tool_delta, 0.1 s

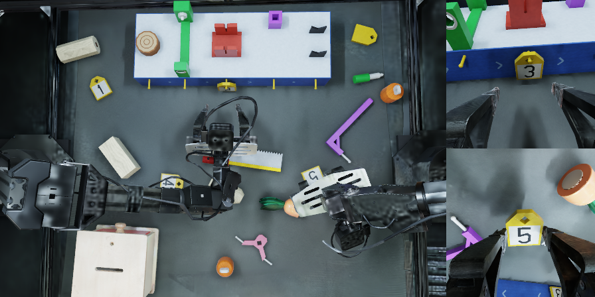R 155 814 -5, -8 99 15, -93 -2 -37, 40. L -50 812 157, 0 35 94, 100 2 -1, 61. Camera 868, -6 99 8, 100 6 0

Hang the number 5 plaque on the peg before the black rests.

R484506488486504523490 L495468489500501510501
